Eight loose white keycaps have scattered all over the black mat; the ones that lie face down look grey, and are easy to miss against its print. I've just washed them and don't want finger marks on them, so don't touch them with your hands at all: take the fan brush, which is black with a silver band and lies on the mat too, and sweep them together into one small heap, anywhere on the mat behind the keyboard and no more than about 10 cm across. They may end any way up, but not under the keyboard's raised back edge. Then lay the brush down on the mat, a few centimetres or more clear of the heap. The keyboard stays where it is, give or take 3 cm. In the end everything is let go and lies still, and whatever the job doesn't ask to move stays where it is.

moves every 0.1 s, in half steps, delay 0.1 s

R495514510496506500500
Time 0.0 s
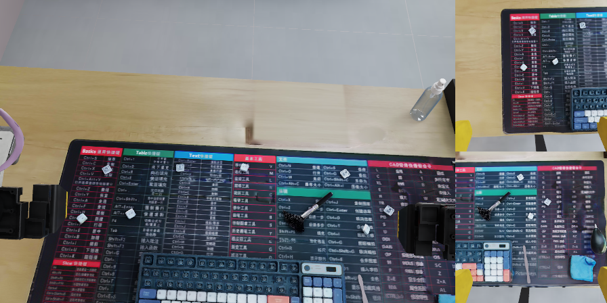C562 R575633299503588548600499496095 L430634307505588547600498494094

R487530519492512500500
R482552533484524503495
R476568543480532503495
R484556539484532503500
R486556539486536503500
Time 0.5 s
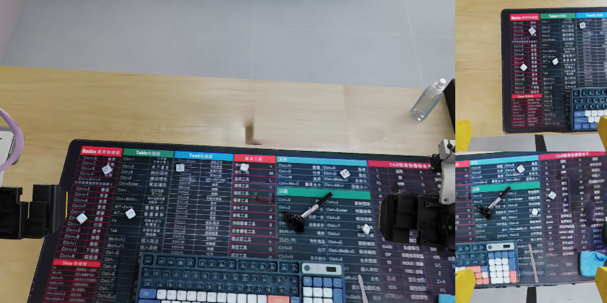C562 R571642304504592539599500489090 L430634307505588547600498494094

R486556541486540503500
R486552537488534503500
R482560539484536505493
R482562539484538505493
R482552535486534505500
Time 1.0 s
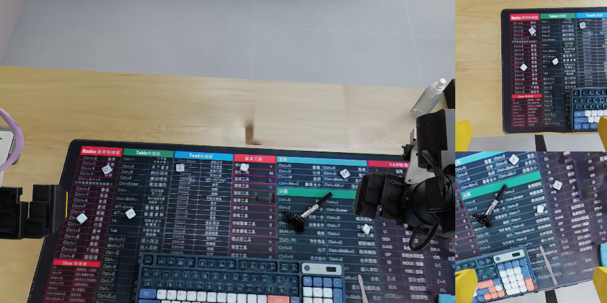C562 R566655312508596526595500468084 L430634307505588547600498494094

R480554539486534505500
R478552541488536507500
R480542539490532505500
R476546541488534507494
R472550544488536509494
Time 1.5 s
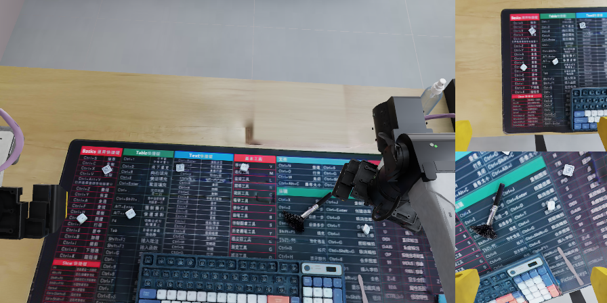C562 R562667319508599513587499451081 L430634307505588547600498494094

R474544537490532509500
R470552536487532511500
R468552536487532513500
R470544534489530513500
R469544528487528513493
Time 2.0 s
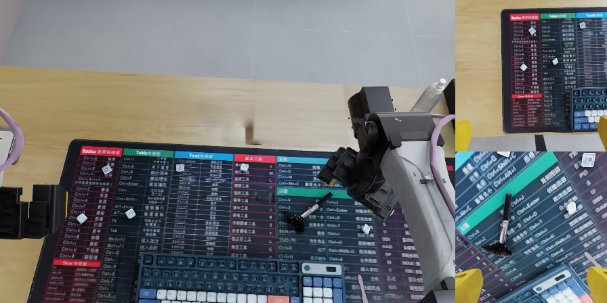C562 R558678327505600505578499437078 L430634307505588547600498494094

R471536524489526513493
R473532522489522511500
R477530513488518509500
R478524507488516509500
R482514501490510507500
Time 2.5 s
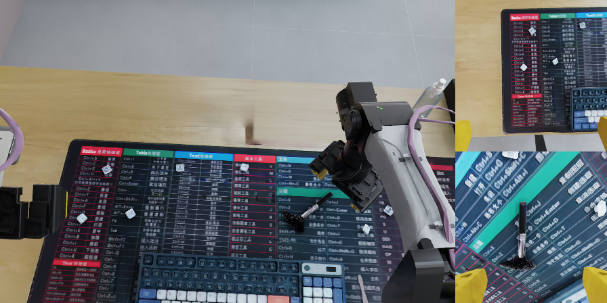C562 R555686333500600500568500427072 L430634307505588547600498494094

R484510499492508506500
R486510499492508504500
R486514499490508505500
R486518503490508505500
R484518501490508505500
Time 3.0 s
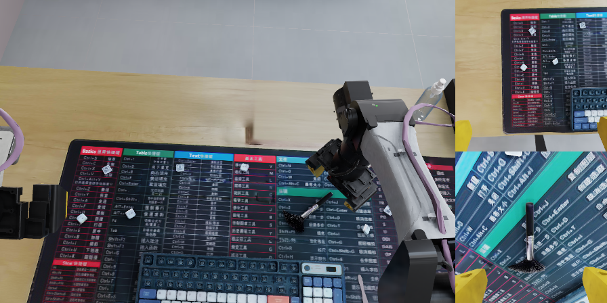C562 R554688335497600499563501423072 L430634307505588547600498494094

R486514497490506505500
R488506495492504504500
R490502493494502502500
R492502492494500502500
R494502492494500500500
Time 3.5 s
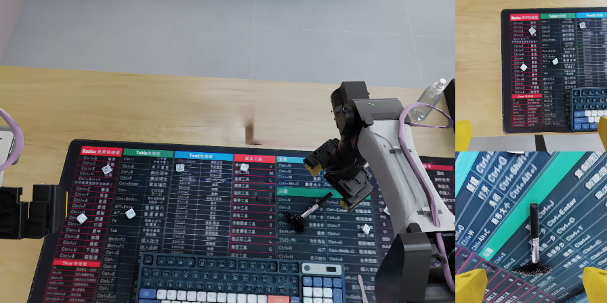C562 R553690336495600498561501421072 L430634307505588547600498494094

R492502492494500500500
R494502492494500500500
R494502492494500500500
R494502492494500500500
R494502492494500500500
R494502492494500500500
R494502492494500500500
R496502492494500500500
R498500492
R500500494
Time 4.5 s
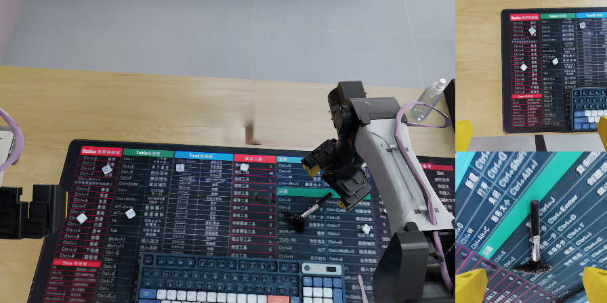C562 R552690335495600496561500421072 L430634307505588547600498494094

R500500494
R500500496
hold
R500500496
hold
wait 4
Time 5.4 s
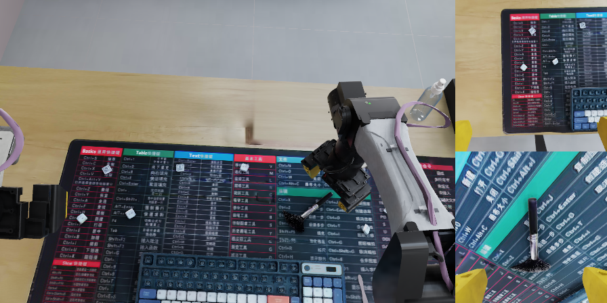C562 R552690335495600495561499421072 L430634307505588547600498494094

hold
R500518500494498508500
R498534500489498515500
R496558498481496523500
R496572496476496529500
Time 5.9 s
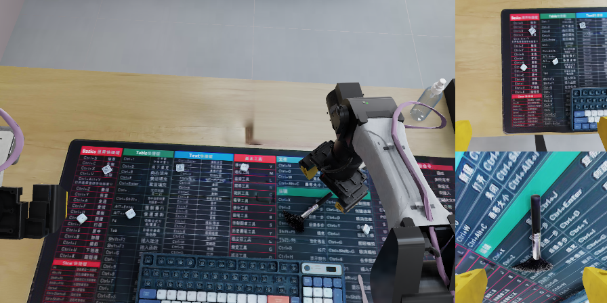C562 R550693335491599492562499422072 L430634307505588547600498494094

R502568496478496529500
R502556494481496527500
R498534494489496519500
R496518494495496514500
R498514496499496510500
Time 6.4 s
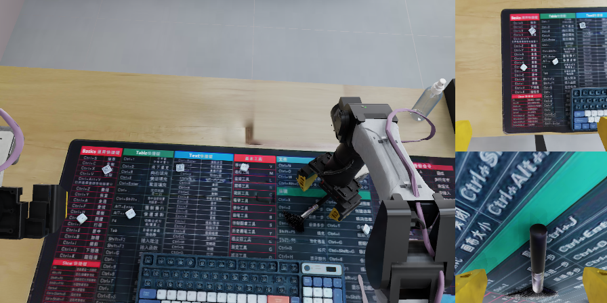C562 R550707335478595479563497422072 L430634307505588547600498494094

R502516498498498508500
R504526498498498506500
R506532498
R506530498
R508530496
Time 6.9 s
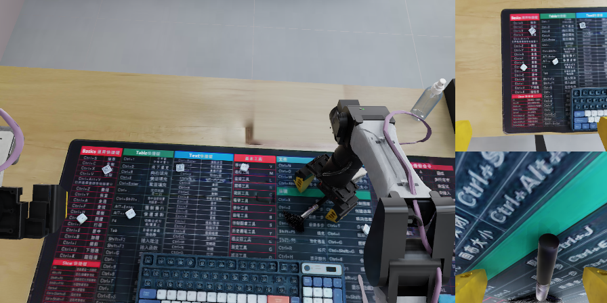C562 R549709335475594478564499423072 L430634307505588547600498494094

R508534494
R508538494
R508544494
R508544494
R508544494498498500460
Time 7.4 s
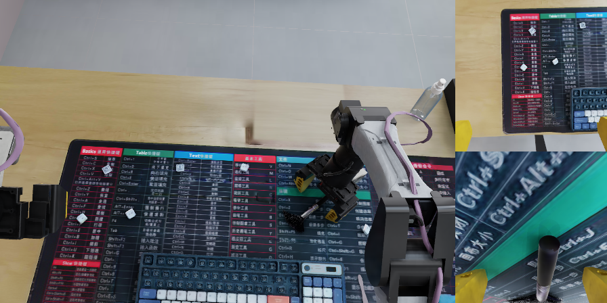C562 R549709335474594478563500423072 L430634307505588547600498494094

R508544492496498500460
R506544494498498500460
R508542500500498498467
R510542501500498498476
R510542499500498498491
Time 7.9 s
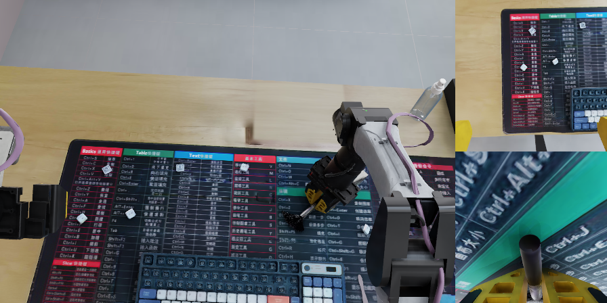C562 R549709334472593477563500422010 L430634307505588547600498494094

R510542499500498498491
R508542500500498498491
R508542500
R508542500
R510542499
R510542499
R508542500
R508542500
R508542500
R510542499
R510524499504498492491
R508504500507498488491
R508466498517498477491
R508428502526498466491
R510392501534498456491
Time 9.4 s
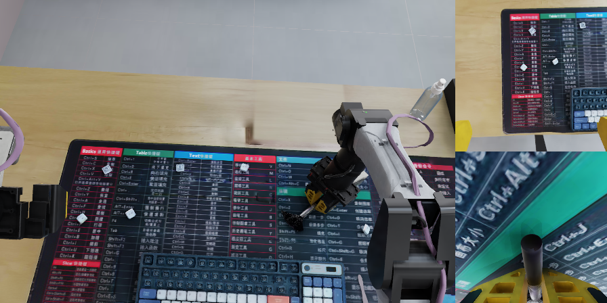C562 R549708333478595480563498422010 L430634307505588547600498494094

R510364503539500454491
R536372498540512456491
R559392489536522456491
R579430484530530456491
R589454485528534456491
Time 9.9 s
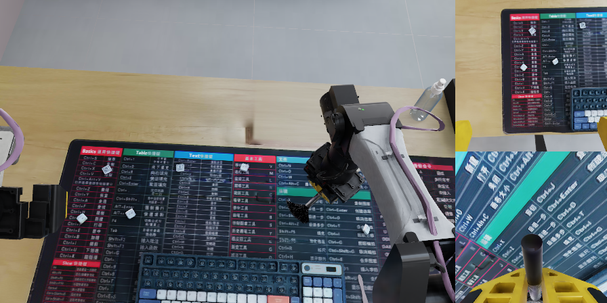C562 R550687332499600499561500421010 L430634307505588547600498494094

R593466487526538457491
R598466491528540456491
R600462492530542456491
R600460492530542456491
R602460490526544457491
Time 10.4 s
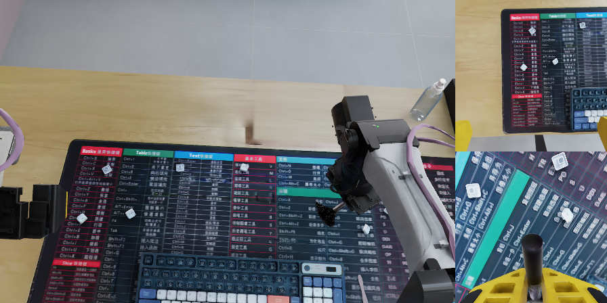C562 R565684328525597507541496409010 L430634307505588547600498494094

R604462490524546457491
R604464488522546457491
R603466484518546457491
R601464484516546457491
R601468482512548457491
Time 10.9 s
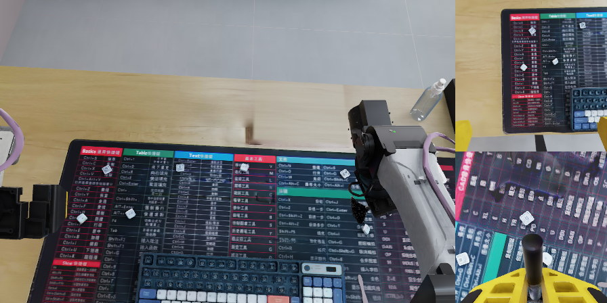C562 R580681326546589505516497401010 L430634307505588547600498494094

R605472482508550460491
R609478484504550462491
R611482484500552464491
R605482480498548466491
R579482482496536472491
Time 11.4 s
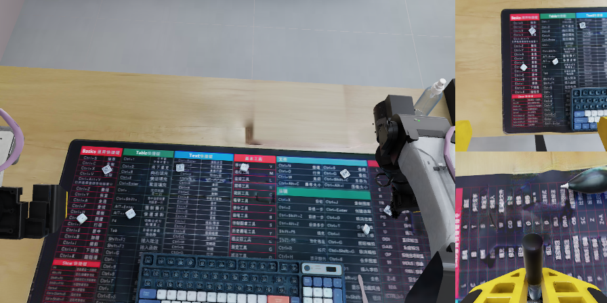C562 R598680326559580490484500401010 L430634307505588547600498494094

R559496479495526476491
R545508481495520480491
R539516484495516482491
R539516486495514482491
R534506490497512484491
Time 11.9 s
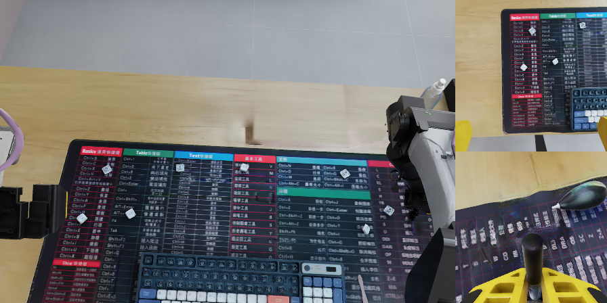C562 R604683324562576481473498404010 L430634307505588547600498494094

R528502492499508486491
R524500493499504486491
R522502493499502486491
R520508491497502486491
R519514489497502488491
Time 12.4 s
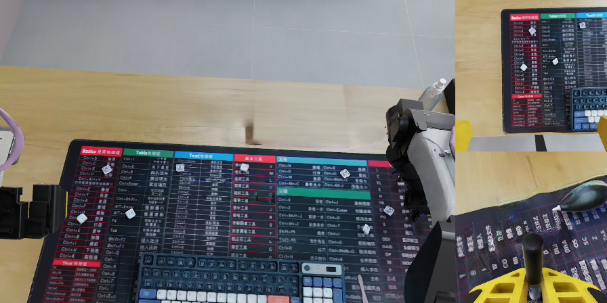C562 R605686324564574479469500405010 L430634307505588547600498494094

R517512489495502488491
R518508491495502488491
R518504491495500488491
R518500491497500490491
R518496491497500490491
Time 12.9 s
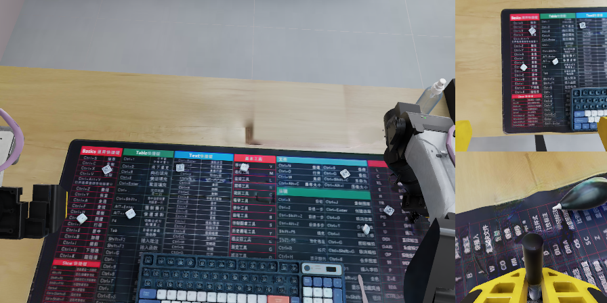C562 R605688324564574478469499405010 L430634307505588547600498494094

R515496489497500490491
R515494489495500490491
R515494489495500490491
R515494489495500490491
R515494489495500490491
R515494489495500490491
R515496489495500490491
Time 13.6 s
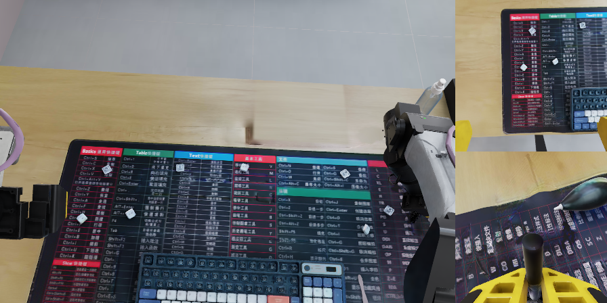C562 R606688324565573479469500405010 L430634307505588547600498494094

R512496491498500494491
R508496496
R506496498
R506496498
R506496498
R504496498
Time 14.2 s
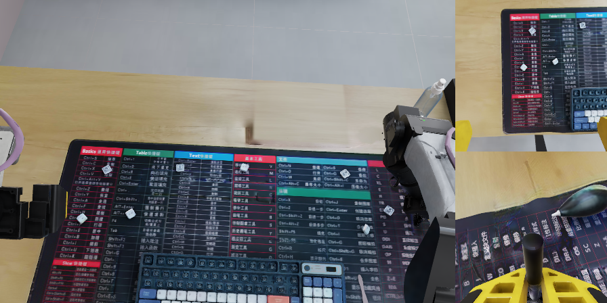C562 R607688323567571477469499405010 L430634307505588547600498494094

R504494498
R504494498
R504494498
R504494500
R504494500
R504494500
R504494500
R504494500
R502494500
R500494500
R500496500
R500496500
R494506504504500498491
R489514511506502498491
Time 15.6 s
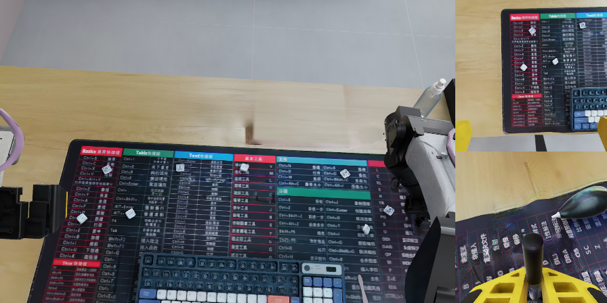C562 R607688323567571477469499405010 L430634307505588547600498494094

R482524509
R478530509502502500491
R464536508496498500491
R449538513494494502491
R427534520494488504491
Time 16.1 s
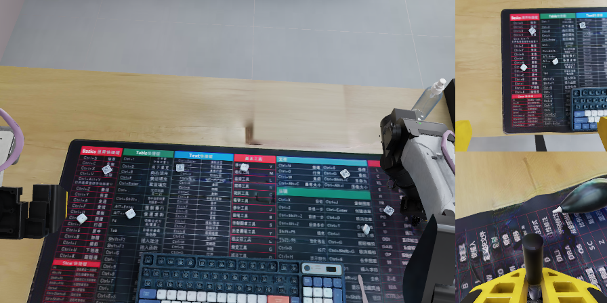C562 R606691324567570478467501405010 L430634307505588547600498494094

R415528525494484506491
R407522525494480506491
R401522526494480506491
R423522518496486508491
R421522516496486508491
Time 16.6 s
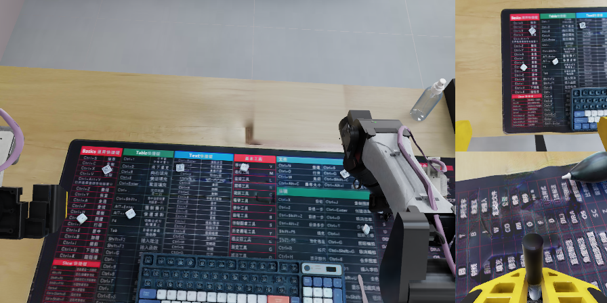C562 R590693329571569487482500402010 L430634307505588547600498494094

R415522515497484510491
R431522512497488510491
R415522513495484510491
R411522515494484508491
R426522510494488508491
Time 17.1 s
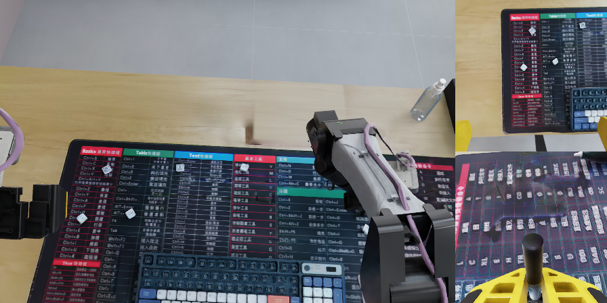C562 R578693333572569494492500400010 L430634307505588547600498494094

R416522507494486508491
R412522503494484508491
R428522502494488508491
R416522501494484508491
R410522499494484508491
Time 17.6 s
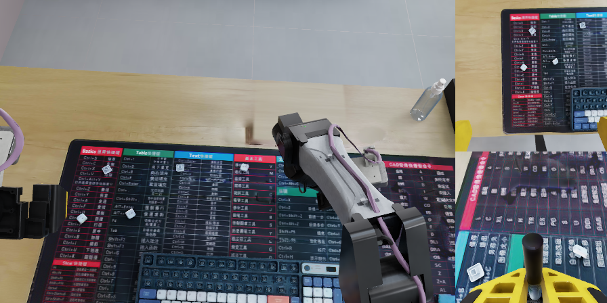C562 R565693335573569503504500400010 L430634307505588547600498494094

R428522498492488508491
R416522497492486508491
R411522493492484508491
R429522492492488508491
R417522491492484508491
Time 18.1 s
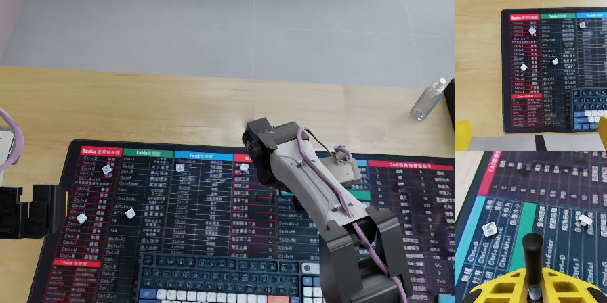C562 R552693336571569511516500401010 L430634307505588547600498494094

R411522491492482508491
R425522492494486506491
R415522489492480506491
R409524485492476506491
R427524488492482506491
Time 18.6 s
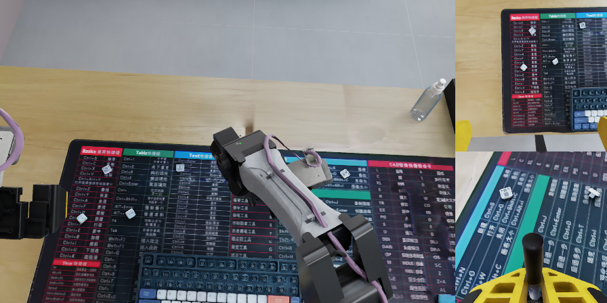C562 R541693335570569519526501403010 L430634307505588547600498494094

R433522486492484506491
R443522485492488506491
R461504490492492508491
R476486493493494510491
R494448498491496515491
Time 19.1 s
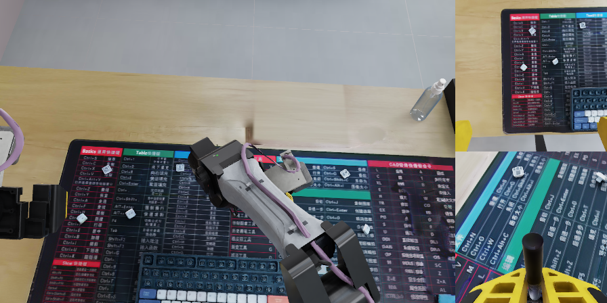C562 R532693334567570525534500406010 L430634307505588547600498494094

R508412502489498519491
R531404508491500519491
R555408511493504516491
R565428508493504512491
R567458512494504506491
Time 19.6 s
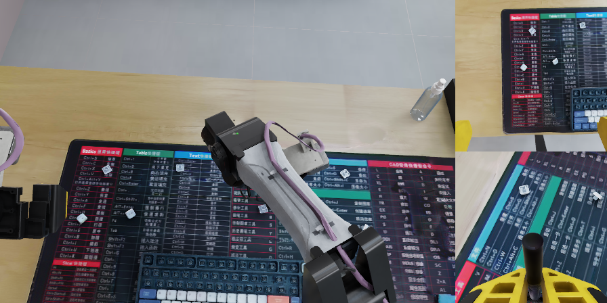C562 R538681337563574523533501406010 L430634307505588547600498494094

R565476518496502502491
R563482523500502500491
R568482530504504496491
R574482534508504492491
R572482536507504490491
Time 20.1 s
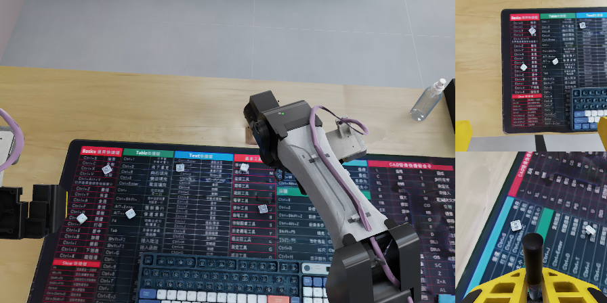C562 R556679342566573516527498404010 L430634307505588547600498494094

R572484540507504488491
R574486542507504486491
R571490544507504486491
R573498548505504486491
R573506548503504486491
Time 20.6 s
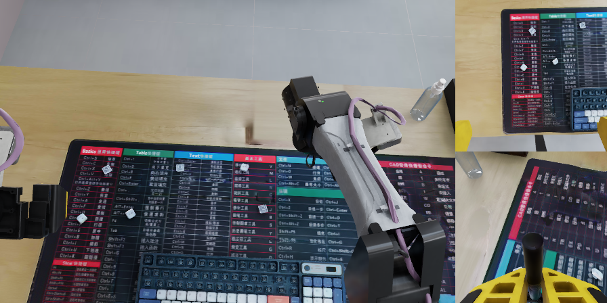C562 R570676347572568515521499402010 L430634307505588547600498494094

R571506548503502488491
R548502537504500492491
R532514532504500494491
R518524529
R516534527
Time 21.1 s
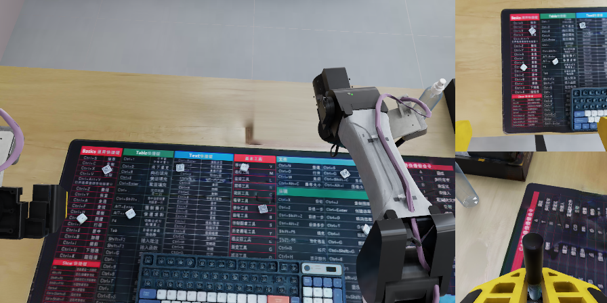C562 R583677351577563513517499401010 L430634307505588547600498494094

R513538523
R513534517
R507534514
R501534512
R497536510
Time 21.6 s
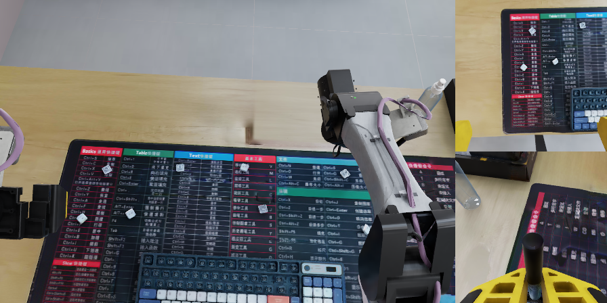C562 R586681354577563514518500402010 L430634307505588547600498494094

R496536508
R496536508
R496532508
R496526508
R496520508
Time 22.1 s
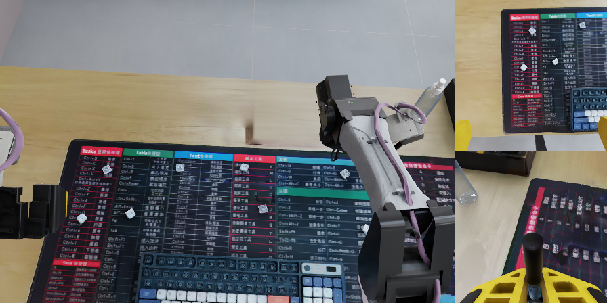C562 R586685354577563514518500402010 L430634307505588547600498494094

R496518508
R498518506
R498518506
R496518506
R498518506
R496518504
R496518504
R496518504
R498518504
R498518504
R498516504
R498512504
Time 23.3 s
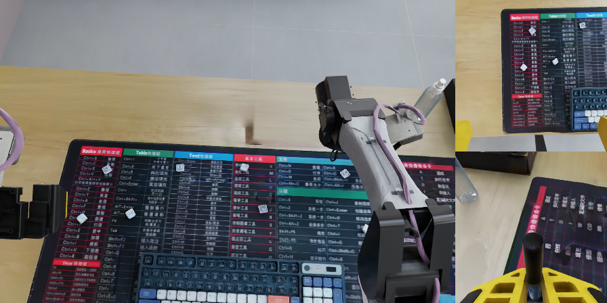C562 R586685354577562514518500402010 L430634307505588547600498494094

R498512504
R496510504
R498510504
R498510504
R498510504
R498510504
R498510504
R498510504
R498510504
R498510504
R498506504
R498506504
R498504504
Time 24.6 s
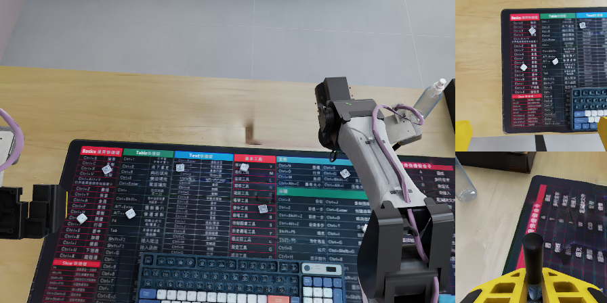C562 R586686354577563514518499402010 L430634307505588547600498494094

R498502504
R498502504
R498500504
R492510506504500500491
R487520511506500500491
R482528507506500500491
R480536503
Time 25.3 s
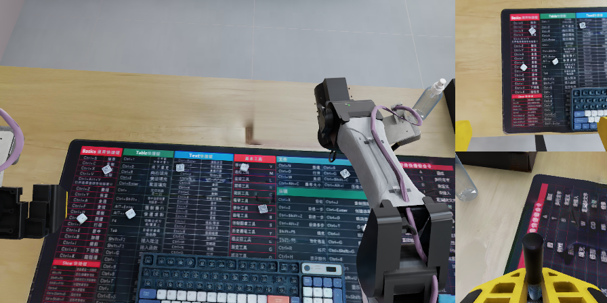C562 R586688355577562514518500402010 L430634307505588547600498494094

R470536498502498500491
R460532498
R438526497502490502491
R422524494500486506491
R403528487499480510491
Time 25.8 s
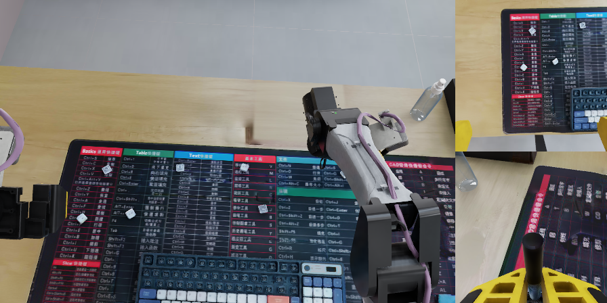C562 R582692355580558516520500402010 L430634307505588547600498494094

R387532482495476518491
R401532481495480522491
R399536478493478524491
R398538470491478525491
R410538473491482527491
